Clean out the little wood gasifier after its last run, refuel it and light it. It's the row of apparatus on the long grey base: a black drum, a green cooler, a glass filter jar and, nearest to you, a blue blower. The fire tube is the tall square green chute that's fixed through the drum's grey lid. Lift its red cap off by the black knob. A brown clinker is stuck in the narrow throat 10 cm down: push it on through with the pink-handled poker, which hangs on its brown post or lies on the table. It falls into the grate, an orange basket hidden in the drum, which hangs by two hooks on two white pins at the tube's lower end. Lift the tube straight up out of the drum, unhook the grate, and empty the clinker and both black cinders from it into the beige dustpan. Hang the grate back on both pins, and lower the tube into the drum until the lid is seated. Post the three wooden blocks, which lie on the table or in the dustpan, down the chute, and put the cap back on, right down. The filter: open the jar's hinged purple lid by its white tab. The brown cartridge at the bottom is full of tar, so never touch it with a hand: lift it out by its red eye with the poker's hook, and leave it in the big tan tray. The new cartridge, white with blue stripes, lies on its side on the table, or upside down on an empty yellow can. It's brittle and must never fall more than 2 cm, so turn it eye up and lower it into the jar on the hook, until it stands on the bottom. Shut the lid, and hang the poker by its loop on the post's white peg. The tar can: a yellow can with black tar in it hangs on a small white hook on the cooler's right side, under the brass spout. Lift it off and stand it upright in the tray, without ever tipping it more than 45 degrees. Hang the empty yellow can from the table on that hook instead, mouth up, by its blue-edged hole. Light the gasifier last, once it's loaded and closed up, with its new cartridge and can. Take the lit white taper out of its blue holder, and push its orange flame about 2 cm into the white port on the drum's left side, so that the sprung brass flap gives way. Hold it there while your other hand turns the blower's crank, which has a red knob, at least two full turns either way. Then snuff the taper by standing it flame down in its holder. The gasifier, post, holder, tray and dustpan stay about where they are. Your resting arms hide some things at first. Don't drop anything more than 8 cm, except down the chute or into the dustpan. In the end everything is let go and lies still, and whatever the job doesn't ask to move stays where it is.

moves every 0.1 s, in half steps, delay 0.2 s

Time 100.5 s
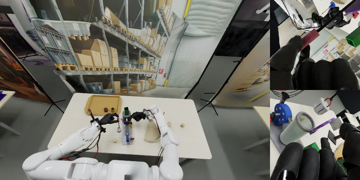C549 R498765388405482476522404484035e572726323 L476721366599500486514503599011e371701281

L539484522502510500500
L539486522502508498500
L527488518502506498500
L523498515
L519504513502504500500
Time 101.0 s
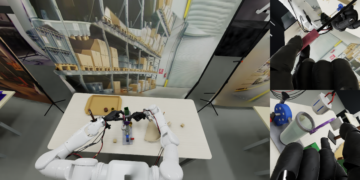C549 R498765388405482476522404484035e572726323 L485718369598499478522503598011e376715286

L517508509
L513506509502504500500
L512506507
L512504507
L514506507500504500500
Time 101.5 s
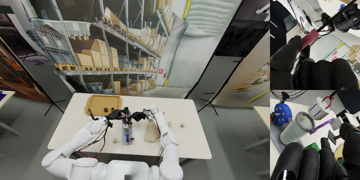C549 R498765388405482476522404484035e572726323 L489719372597499475525502597011e380721290

L510504505
L504500504
hold
hold
hold
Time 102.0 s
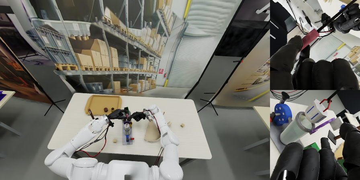C549 R498765388405482476522404484035e572726323 L491720373596499474526502596011e382723292

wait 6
L500504500
L500510500
L500512502500498500500
L500514502
L500520500
L500526500
L500532500
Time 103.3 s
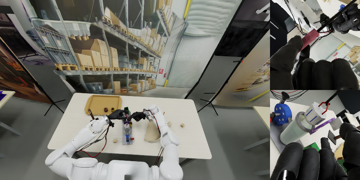C549 R498765388405482476522404484035e572726323 L491722373597500474526501597011e382724291

L500534500
L500550500
L498564500
L498572500
L498572500
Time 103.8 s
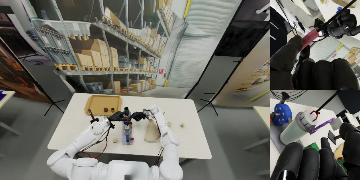C549 R498765388405482476522404484035e572726323 L491732373596500474526500596011e384728290

L500572500
L498572500
L498562500
L498552500
L498538500
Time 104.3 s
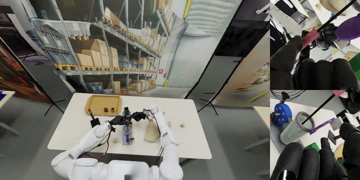C549 R498765388405482476522404484035e572726323 L491748373596500474526501596011e388733289

L498530500
L500526500
L500526500
L498518500
L498508500
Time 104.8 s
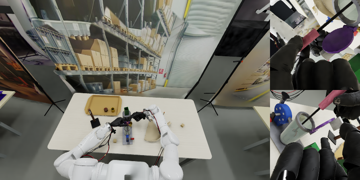C549 R498765388405482476522404484035e572726323 L491756373597500474526501597011e390736289

L506502498
L514502495
L518502493
L518502495
L510502497
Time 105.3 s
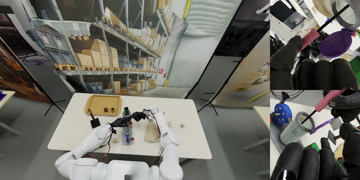C549 R498765388405482476522404484035e572726323 L492757373597500474526501597011e391737289

L504500498
L500490500
L500480500
L498474500
L496474500
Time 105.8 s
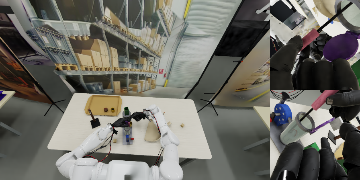C549 R498765388405482476522404484035e572726323 L495756372597500474526502597011e392737289

L494466500
L490458503
L490438503
L492426502
L494416502
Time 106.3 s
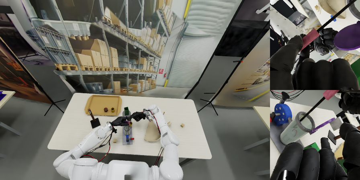C549 R498765388405482476522404484035e572726323 L493747372597499474526502597011e389734289

L494416502
L496448500
L498482500
hold
hold
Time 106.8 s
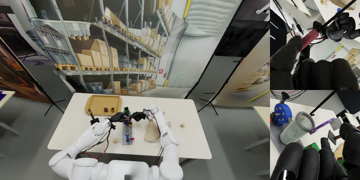C549 R498765388405482476522404484035e572726323 L493732372597499474526501597011e385729289

R486496493508500500500 L474498503500482500500
R471494488518500501500 L452492505500466500500
R467492484514498501500 L444496499500462500500
R471494486508498502500 L446500499500462500500
R471494490 L444508499498462500500
R471496490 L446510499498462500500
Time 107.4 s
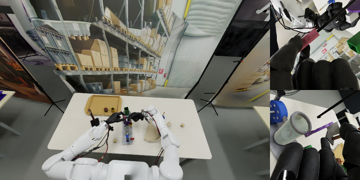C549 R492764386405484474522406476035e573729321 L482731375600499501499501600011e380723281

R482498493 L446516499498462500500
R494498498 L446518499498464500500
L446524501498464502500
L446524503500462502500
L446526501500462500500
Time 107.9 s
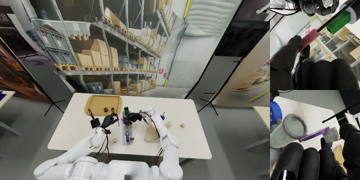C549 R489763384405484473523406475035e572730320 L468734376595499532468501595011e376719274

L446528501498462498500
L446528503498462498500
L446526503500462498500
L446528503500460500500
L444530505498460500500
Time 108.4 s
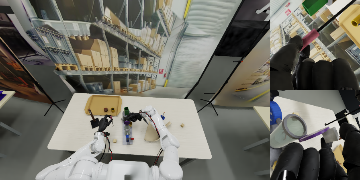C549 R489763385405484473523406475035e572730320 L452740378576499566434501576011e381726267

L446530505498462498500
L444528505498462500500
L444530505498460500500
L444526507500460500500
L444526507500460500500
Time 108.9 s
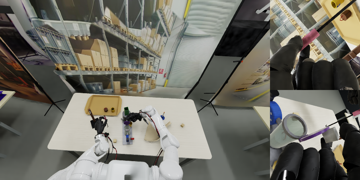C549 R489763385405484473523406475035e572730320 L439746379551500586414501551011e390737263

L442524507500460500500
L442524509502460500500
L440524509502460500500e588550493
L440524507500460500500e598548494
L438530506498460498500
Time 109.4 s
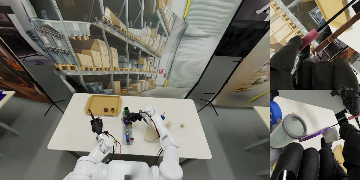C549 R489763385405484473523406475035e572730320 L425752381518499598402501518011e405749262

L440524509500462500500
L449520511500466500500e579526524
L460516508500474500500e575520516
L469516510498484498500
L473510516500490500500
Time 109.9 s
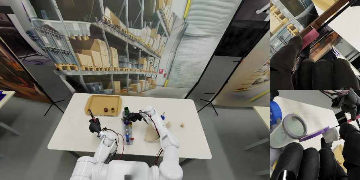C549 R489763385405484473523406475035e572730320 L412758383486499599401501486011e425757265

L481506517500494500500e533506516
L485506513500494500500e539506510
L484508509500494498500
L484504509
L489502511500496500500
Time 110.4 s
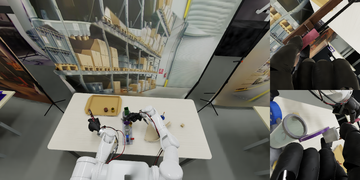C549 R489763385405484473523406475035e572730320 L407761386479500598402501479011e434759268

L489504511e527502512
L490504507500496500500e530502506
L492506500
L496500500
hold
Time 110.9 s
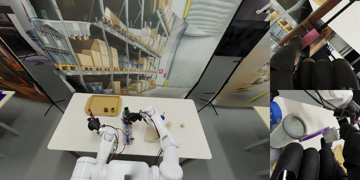C549 R489763385405484473523406475035e572730320 L405762389476500597403501476011e438759271

hold
hold
R500500500500500500480 L495496510500504502500
R500500500500500500480 L489494521500508502500
R500500500500500500493 L484494527
R500500500500500500495 L482498529
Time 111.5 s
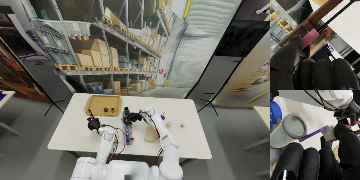C549 R489763385405484473523406475023e573730319 L404761391479500598402501479011e437759272

R500500492514500501495 L486502527
R501498482530500502495 L487504521
R503498476538500502505 L489508517
R503500474538500504500 L489508517e507500516
R502502472536500504500 L493510510e509500510
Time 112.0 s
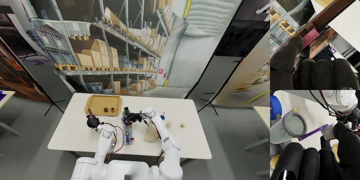C549 R489763383405488471523412459023e577733315 L401762396480499598402501480011e436759277

R502504472536500502500 L496512502
R502506472536498502500 L498508500
R502508472536498504500
R503510474534500504500
R503512474534500502500
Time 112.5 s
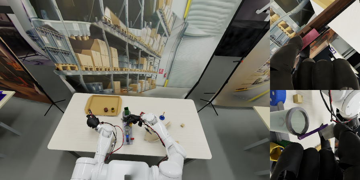C549 R489763378405495468526429434023e584738305 L400764398480500598402501480011e436759278

R503514474536500502500
R503516474536500502500
R503518476534500502500
R503518478534500502500
R503520478534500502500
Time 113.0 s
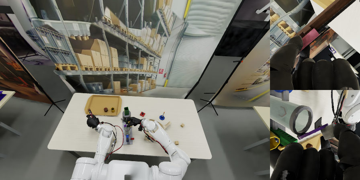C549 R490764373405503468527456414023e589741295 L400764398480499598402500480011e436759278

R503522480534500502500
R503524482534500502500
R503526482534500502500
R503526484532500502500
R503528486532500502500
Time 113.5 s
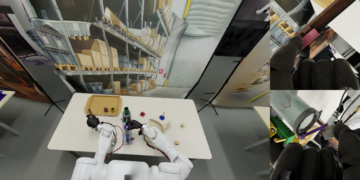C549 R490768368405511470528489405023e592742288 L400763398480499598402500480011e436759278

R504522492518500501500
R502520494514500501500
R502522494522500499500
R504522494520502501500
R504522496520502501500
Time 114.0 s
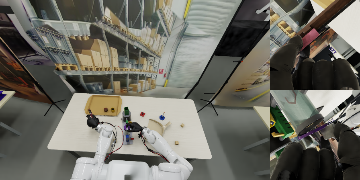C549 R490771366405516473529513405023e591744284 L400763398480499598402500480011e436759278

R502522496522502501500
R502522498520502501500
R502516500510500501500
R502516500
R504516500
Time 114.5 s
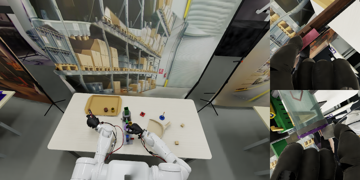C549 R490774365404519477528533410023e588746282 L400763398480499598402500480010e436759278

R504516500
R504516500
R504516500
R504516500
R502516500
R502516500
R504516500
R504516498
R504516500
R504516500
R502508500498502494517 L500500500500500500540
R500500500498502494517 L500500500500500500540
R516488499498500498510 L506500470500500500532
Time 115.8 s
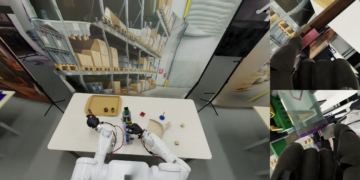C549 R490774365404519477528533410025e588746282 L400763398480499598402500480018e436759277

R532476500 L513500441500500500514
R546478505 L531506440498510500506
R546478503 L548504455496520502500
R526488501 L561500486496530504500
R508496500 L569500512494538504500
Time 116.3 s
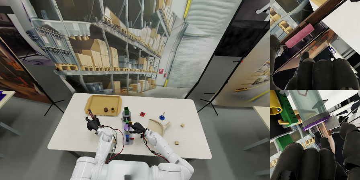C549 R496770366405520478528532409035e592744281 L404763389483499599401501483056e435759269

L571498522494540504500
L571498520496540504500
L571498520496540502500
L569500520494540504500
L569500520494540504500
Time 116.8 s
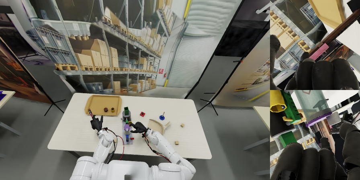C549 R499769366405520478528532409035e594743281 L421763392516503599401498516056e425757263

L571500520494540504500
L571496522496540504500
L569496524496540502500
L569498524496540502500
L569498524496538504500
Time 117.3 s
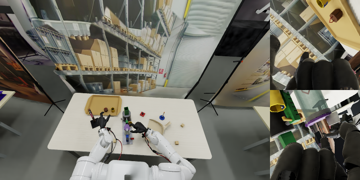C549 R498769366405520478528532409035e594743281 L439763398550508586413497550056e414754265

L567498522494538504500
L567498524494540504500
L565498524496540504500
L565500524496538504500
L537500514498522504500
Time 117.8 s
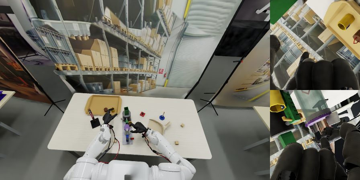C549 R499769366405520478528532409035e594743281 L459762405579513560439498580056e406750276

L533500514498520504500
L541504514496524502500
L539500516496522502500
L521502509498512502500
L518502507498510502500
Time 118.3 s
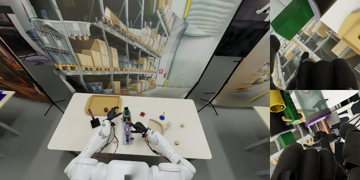C549 R499769366405520478528532409035e594743281 L469762408589515543456499590056e405748284

L520504507498514502500
L520500507498514502500
L514502507498510502500
L514502505498508502500
L514502505498508502500
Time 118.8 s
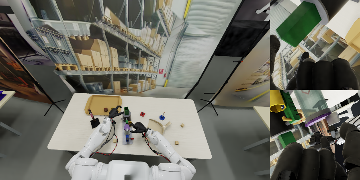C549 R498769366405520478528532409035e594743281 L474762410593517533467500594056e405747290

L516502503498508500500
L514502503498508500500
L510504501
L504502502
L504502498
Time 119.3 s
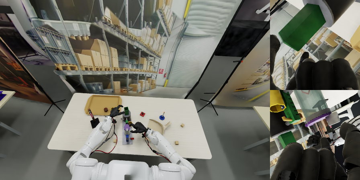C549 R498769366405520478528532409035e594743281 L477762411595518527472500596056e406747293

L502502498
L502502498
L502504498
L502504498
L502502498
L502502498
L502502498
L502502498
L502502498
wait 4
L514510503
L524516507
L520512507502500500500
L514508507
L514508507
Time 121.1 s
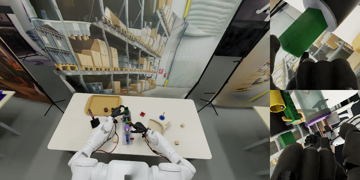C549 R498769366405520478528532409035e594743281 L481764412595518526473501596056e408747294

L516508505
L508504506
L508504506
L510504505
L514506503
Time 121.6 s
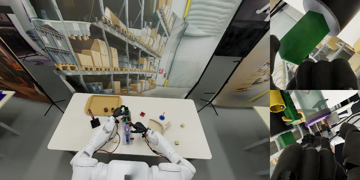C549 R498769366405520478528532409035e594743281 L483766413595518527473501596056e410748296

L510504503
L506502504
hold
hold
hold
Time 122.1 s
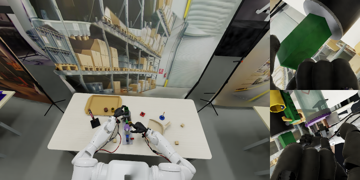C549 R498769366405520478528532409035e594743281 L486767414595518526473501596056e412749296

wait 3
R519500521495508510535 L500500500500498500473
R539498544487518519535 L500500500500498500473
R543502560485522523516 L500500498500500500490
R537500560485522523500 L500502498500500500494
R525500559485522523500 L500492498500500500494
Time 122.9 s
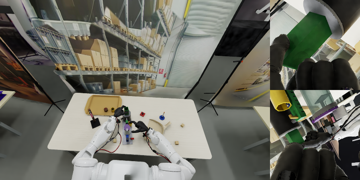C549 R504769373401508485516528405069e592744281 L486766414595518527472500596039e412749297

R520496561485522523500 L500484498500500500494
R508496562485522525500 L500460498500500500504
R502496562485522525500 L496442500
R491496559485520523500 L498426500
R485496559487520523500 L498420500
